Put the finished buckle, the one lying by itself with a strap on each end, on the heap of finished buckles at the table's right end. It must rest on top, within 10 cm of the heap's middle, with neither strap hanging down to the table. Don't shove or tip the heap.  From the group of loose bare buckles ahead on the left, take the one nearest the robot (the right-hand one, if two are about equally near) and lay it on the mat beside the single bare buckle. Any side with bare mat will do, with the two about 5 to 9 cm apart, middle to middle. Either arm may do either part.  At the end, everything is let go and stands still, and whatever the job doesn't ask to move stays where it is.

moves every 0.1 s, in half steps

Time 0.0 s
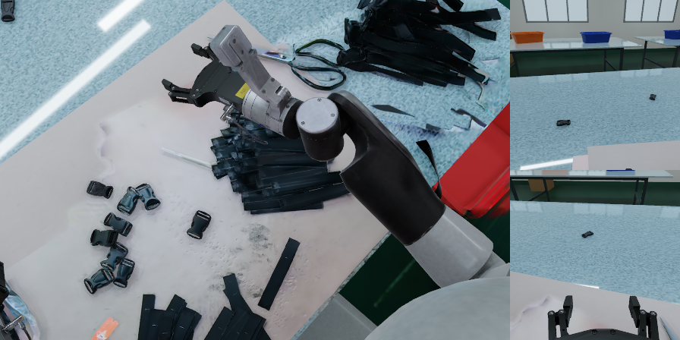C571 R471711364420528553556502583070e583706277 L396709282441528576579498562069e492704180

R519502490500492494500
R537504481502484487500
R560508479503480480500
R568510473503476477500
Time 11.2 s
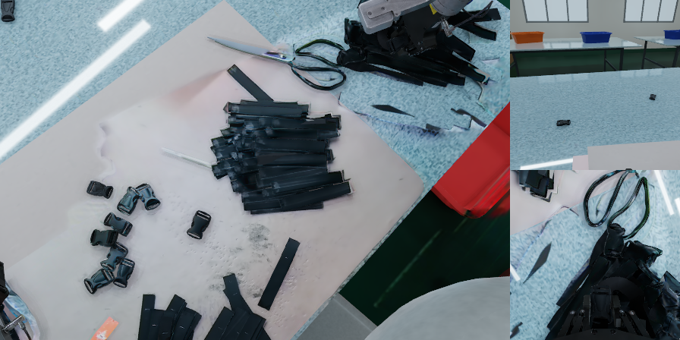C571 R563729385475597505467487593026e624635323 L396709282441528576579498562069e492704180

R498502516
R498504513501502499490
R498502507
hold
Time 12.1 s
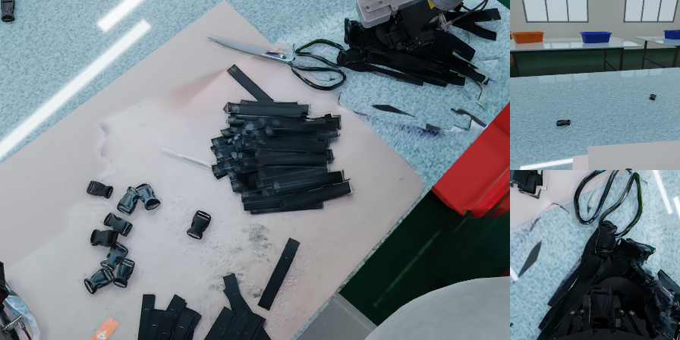C571 R563730388476597506467486593026e622633325 L396709282441528576579498562069e492704180

R503510506
R501510507500496500490
R500508506
R501510504
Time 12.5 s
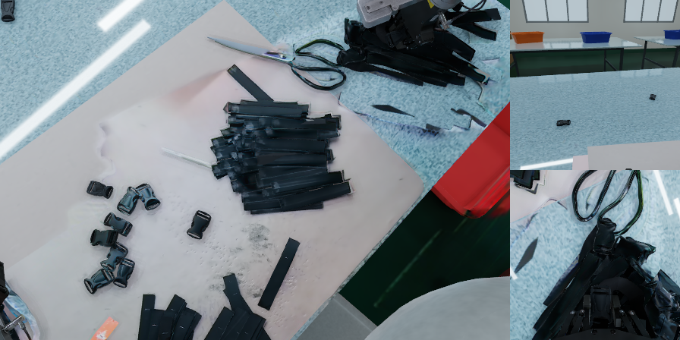C571 R564731390475597505466486593026e620633327 L396709282441528576579498562069e492704180

R501512504
R501510501
R500500500
R500500500
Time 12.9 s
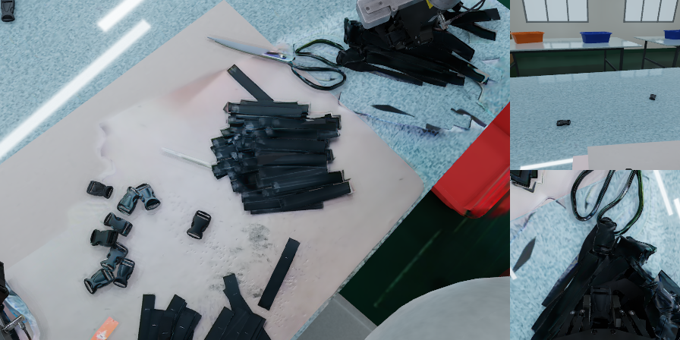C571 R563732390476597505465486593026e619632327 L396709282441528576579498562069e492704180

hold
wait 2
R500500500500500500514
R500500500500500500513
R500500500500500500512
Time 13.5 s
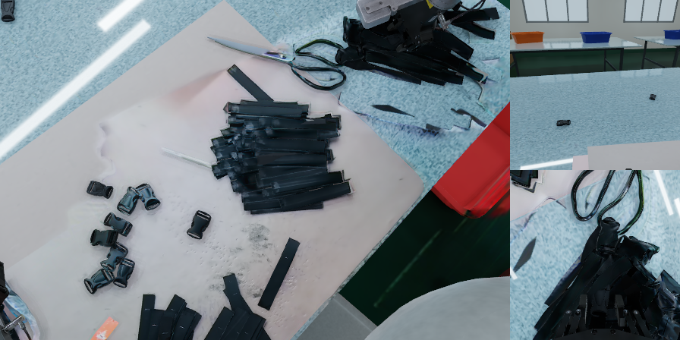C571 R564732390476597505465486593036e619632327 L396709282441528576579498562069e492704180

hold
hold
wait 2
R506478500
R510456499
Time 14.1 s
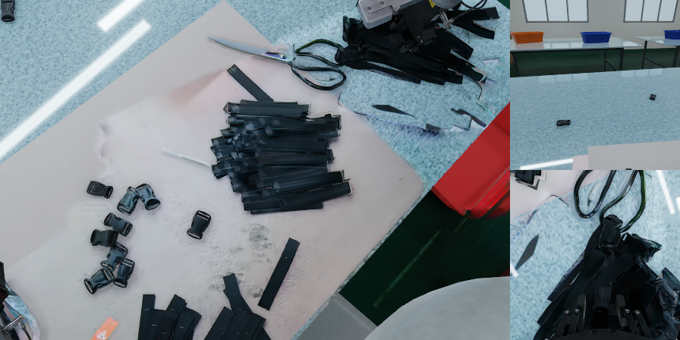C571 R565730390477597505465487593038e620633326 L396709282441528576579498562069e492704180

R507426496
R504410490
R478410480503502506500
R457416469503502506500
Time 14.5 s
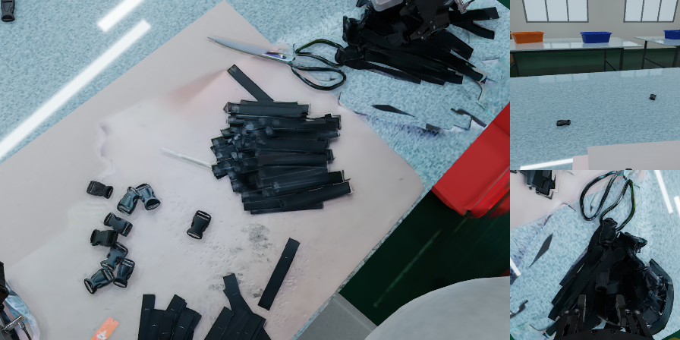C571 R564714386477597505466487593038e627637321 L396709282441528576579498562069e492704180

R447422459
R447426459
R446428458
R446428458
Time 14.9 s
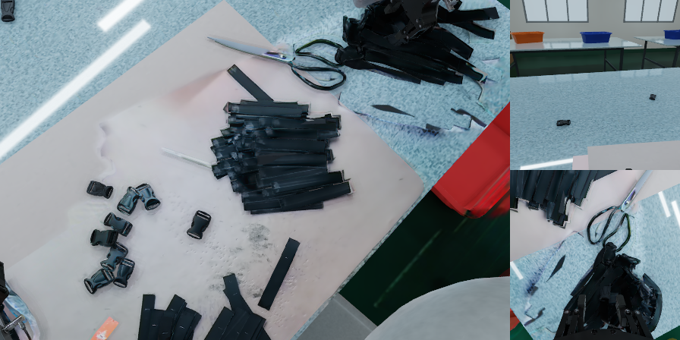C571 R554700377476597505466487593038e628638320 L396709282441528576579498562069e492704180

R466456477
R486482494
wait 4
Re500500500
R496502501499502504500e501504499
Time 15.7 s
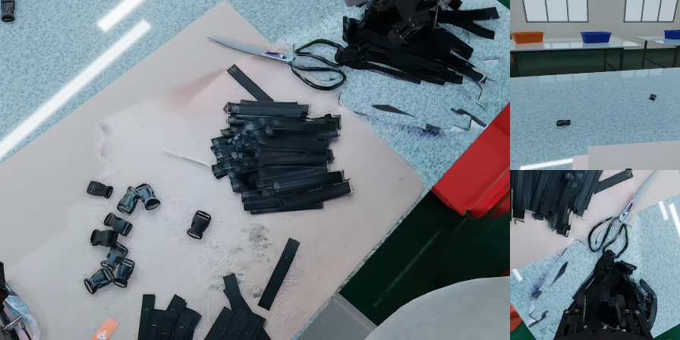C571 R551697376475597506466486593038e628638320 L396709282441528576579498562069e492704180

R491508503498506510500e506508494
R487514504498510516500e510514490
R484518504495512518500e510520487
R479522504494514523500e510526487
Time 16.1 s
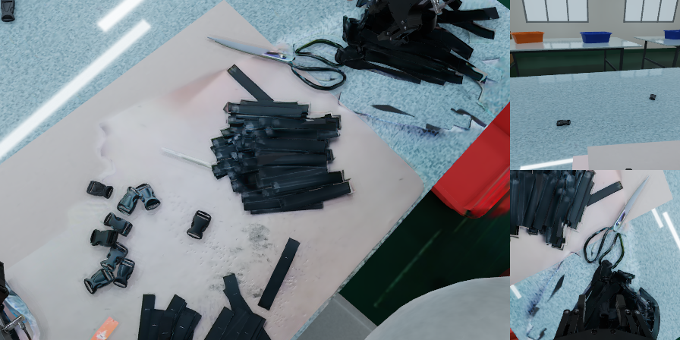C571 R547699376465593506474484595038e629640318 L396709282441528576579498562069e492704180

R472520508494518528500e512532483
R466524508494522531500e510538482
R459528506491524534500e507544482
R449530505488526537500e503550483
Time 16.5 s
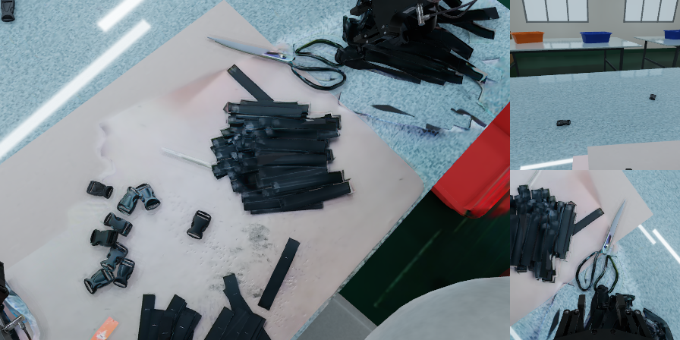C571 R539704378445583508493485599038e630648315 L396709282441528576579498562069e492704180

R439530506487528538500e497556483
R429530501485530539500e490562484
R419530497482530539500e482566487
R407534490478530538500e472570491
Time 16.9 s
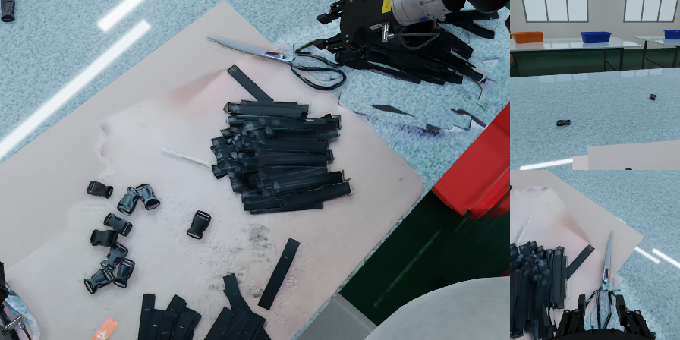C571 R524710378427567514517498599038e628660313 L396709282441528576579498562069e492704180

R396534484474530536500e462570495
R383532474471528533500e452570499
R371532461468526528500e441568505
R360530444467520523500e431564509
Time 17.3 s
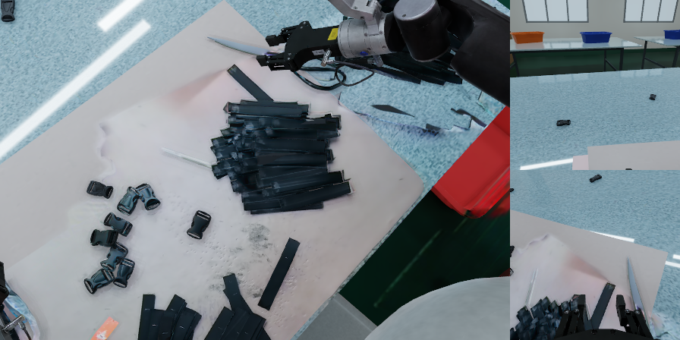C571 R501718373418554518535523591038e618673313 L396709282441528576579498562069e492704180

R351526426466514519500e421558513
R346522409464510512500e412550515
R344516390467504506500e405540519
R347508373470498501500e398530521
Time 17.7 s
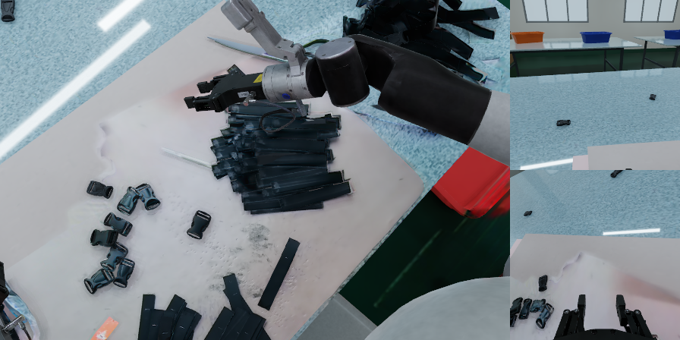C571 R472724354416553511540547579038e601682316 L396709282441528576579498562069e492704180

R357504357475492494500e393518522
R371500346479488487500e389508523
R388498341485484481500e391496522
R411498341492480480500e392486521
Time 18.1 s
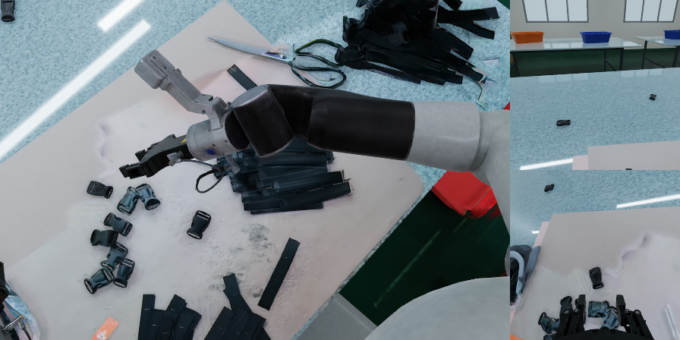C571 R449726324422563497540553575038e580683320 L396709282441528576579498562069e492704180

R434498347499476476500e396476519
R456504362506476472500e399468516
R474504378512476472500e404460512
R492508397518478472500e412456510
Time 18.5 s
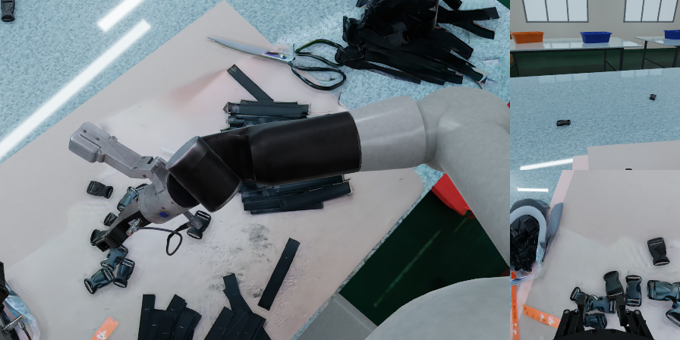C571 R443728297439578489538542582038e561677323 L396709282441528576579498562069e492704180

R506510419523478472500e421452507
R514510439525480474500e428452503
R522510459526482475500e438452502
R525510474526486478500e446454499
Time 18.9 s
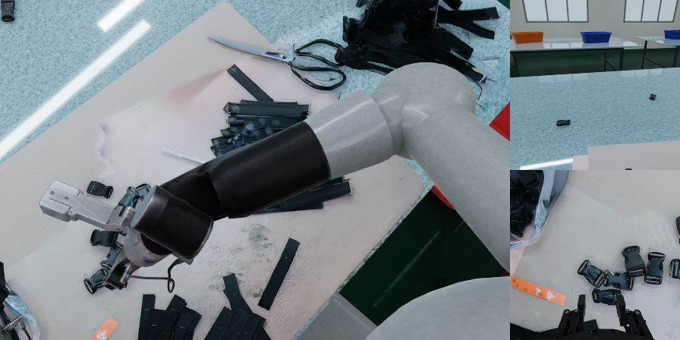C571 R447731286456590496533520592038e548668324 L396709282441528576579498562069e492704180

R523508486526488481500e453458498
R520504498522490485500e463464496
R516502502519492488500e472470497
R513502504514496492500e479478498
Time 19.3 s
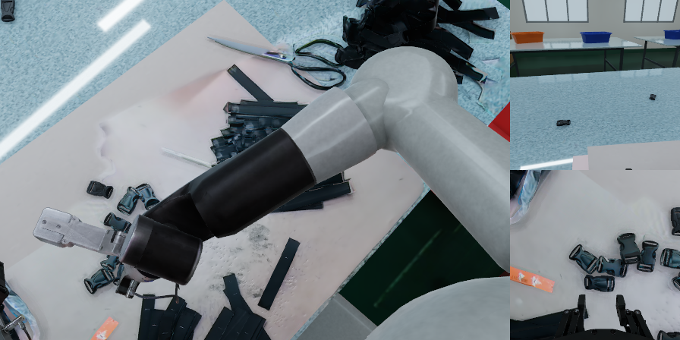C571 R452733286466594507529503596038e541661324 L396709282441528576579498562069e492704180

R507500499509496495500e487486498
Re494494500
hold
hold
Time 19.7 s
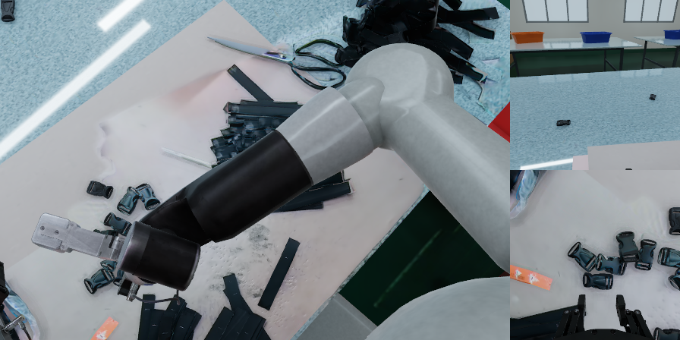C571 R452732286467594509528500596038e539660323 L396709282441528576579498562069e492704180

hold
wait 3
R499506501499504499522
R494510503499506496522
R493514501497508494515
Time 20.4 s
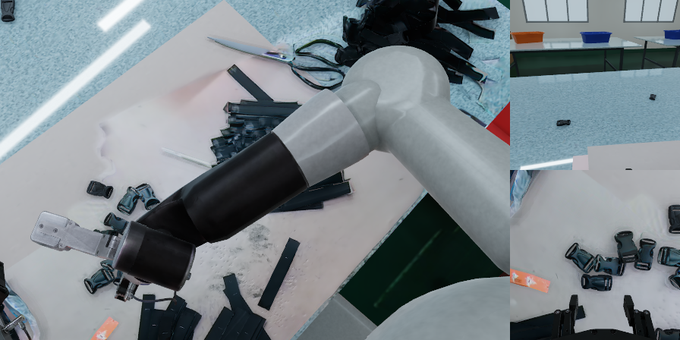C571 R452734287470595510531500595058e538660322 L396709282441528576579498562069e492704180

R494512497497506494500
R494510497499506496500e482488493
R493510498499506496500e480486491
R489510503499506496500
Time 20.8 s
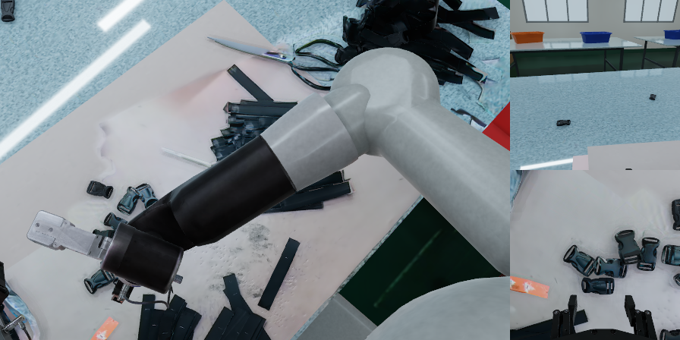C571 R451736286474596510535500594060e535659320 L396709282441528576579498562069e492704180

R492510500497506494500
R493512498499504496500
R494512500499504496500
R496516499499504496500
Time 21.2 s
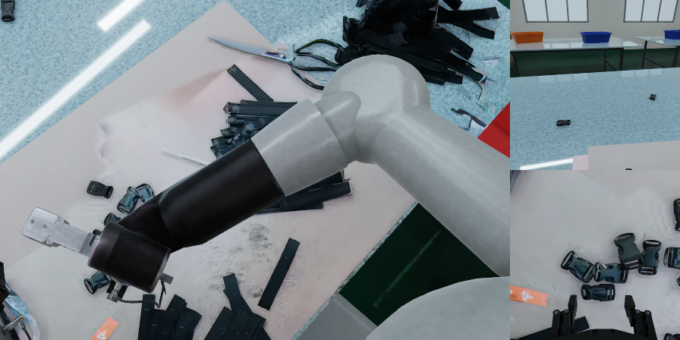C571 R449738287477597510538500592060e533659318 L396709282441528576579498562069e492704180

R497514497497504497500
R499514499
R499514499499502499500
R499516499500502497500
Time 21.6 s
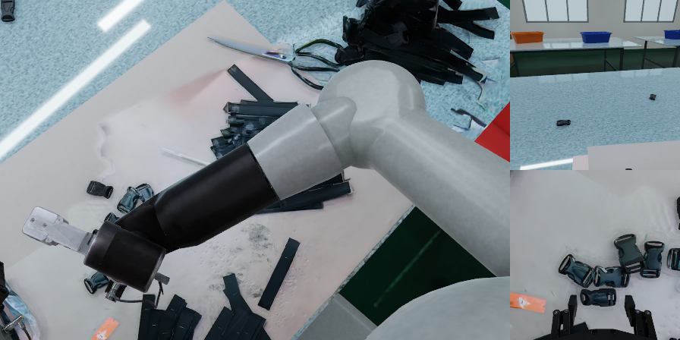C571 R448741287479597510540500592060e532660317 L396709282441528576579498562069e492704180

R499514496
R500514497
R500516497
R500518497
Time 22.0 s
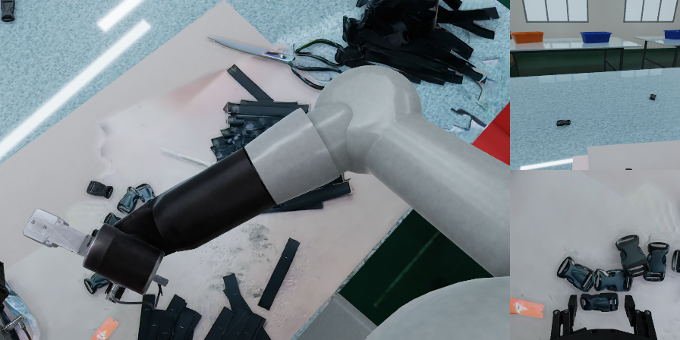C571 R448743287479597510540499592060e531661316 L396709282441528576579498562069e492704180

R500516497
R501510499
R501504499
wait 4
R500500500
hold
hold
hold
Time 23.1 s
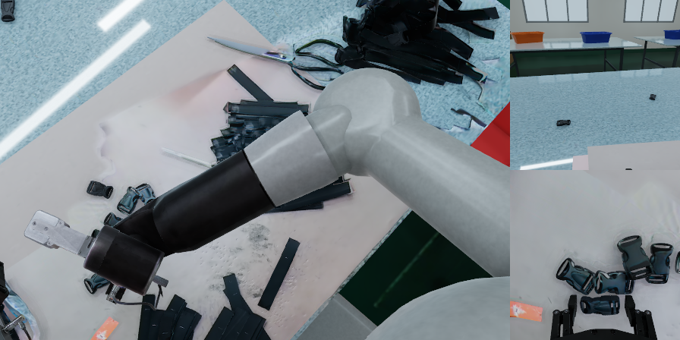C571 R448745287479597510540499592060e531662315 L396709282441528576579498562069e492704180

R500500500500500500460
R500500500500500500460
R501502501500500500460
R501502501500500500460
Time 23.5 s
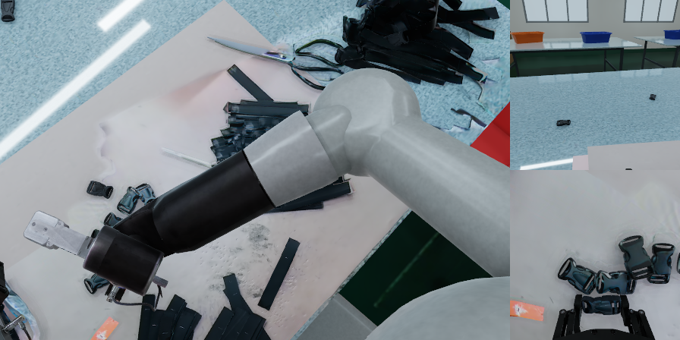C571 R448744286479597509540500592047e531662315 L396709282441528576579498562069e492704180

R501500501500500500460
R501500501500500500460
R503490503
R504478504
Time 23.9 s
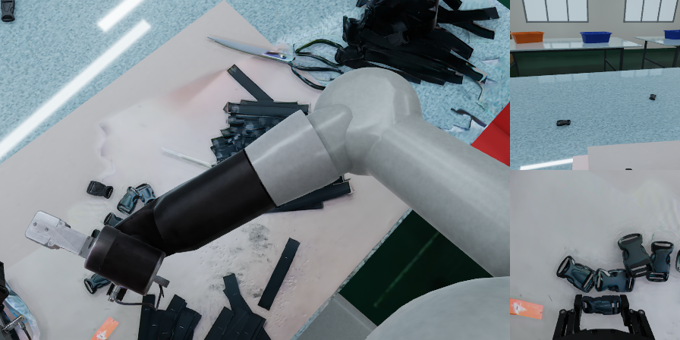C571 R449744286480597509540500592047e531661316 L396709282441528576579498562069e492704180

R507460510
R510452516
R521462527
R528476532
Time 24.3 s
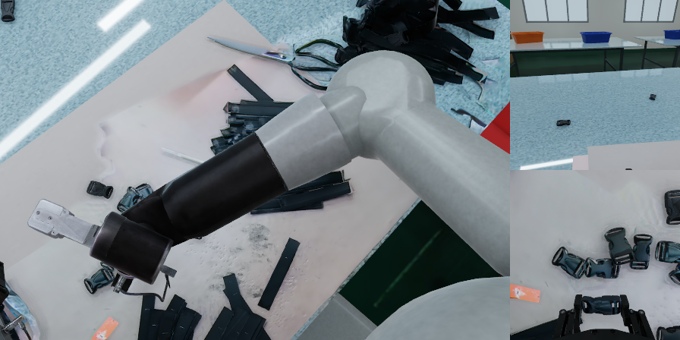C571 R452737290480597509540500592047e535659320 L396709282441528576579498562069e492704180

R535492536
R535498536
R521500522
R518508516
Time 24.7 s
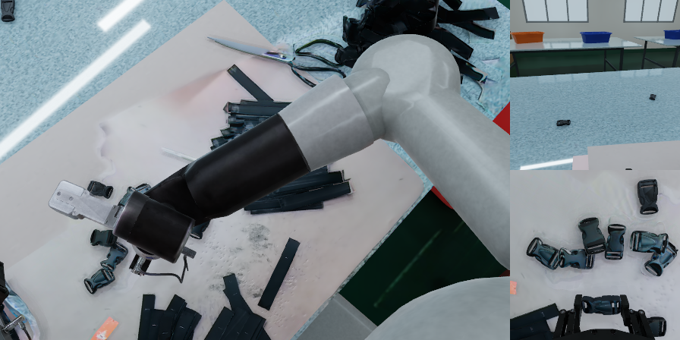C571 R458737295479597509540500592047e541658325 L396709282441528576579498562069e492704180

R518514513
R519518517
R511510509
R504510504
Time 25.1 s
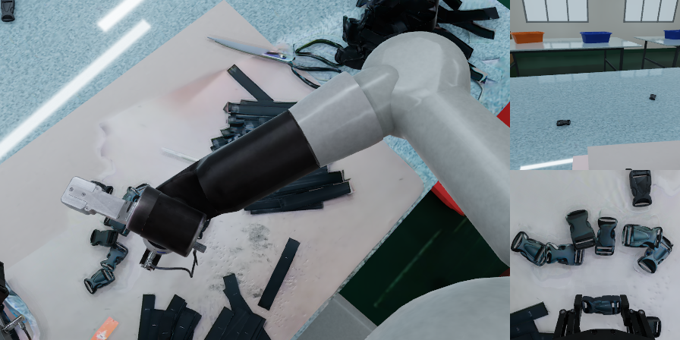C571 R461740298479597509540500592047e544659327 L396709282441528576579498562069e492704180

R503512503e499494501
R504514504e499496501
R501510507
R501510507
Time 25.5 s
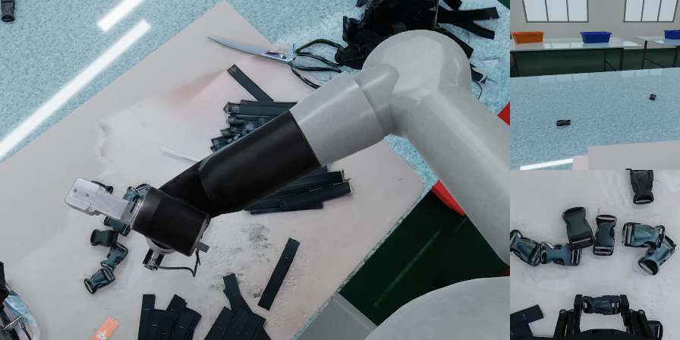C571 R462743298479597509540500592047e544659327 L396709282441528576579498562069e492704180

R504514504
R501510504
hold
hold
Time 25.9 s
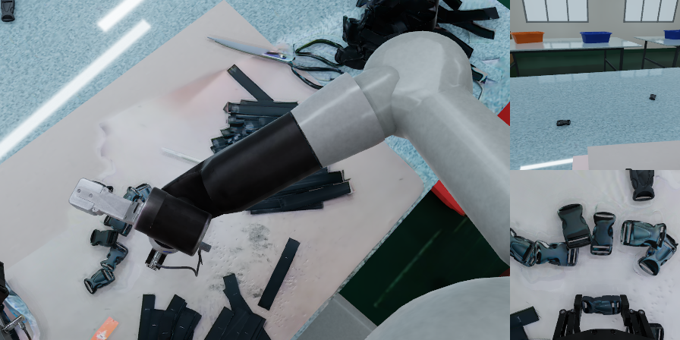C571 R462744299479597509540500592047e545659327 L396709282441528576579498562069e492704180

hold
hold
R499498501500502500515
R499498501500502500515
R501486499500500500514
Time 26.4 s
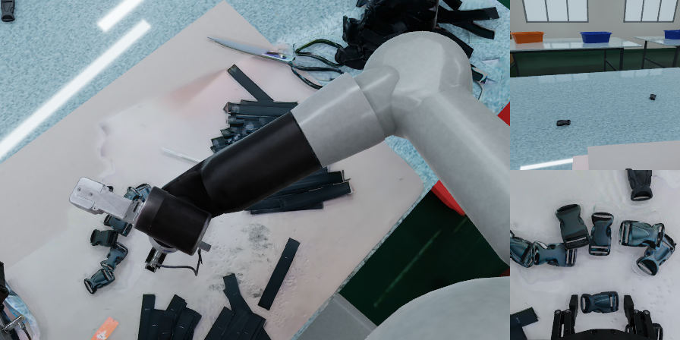C571 R462744299480597509540500592058e545659327 L396709282441528576579498562069e492704180

R504474496
R504448499
R504432499
R499422501
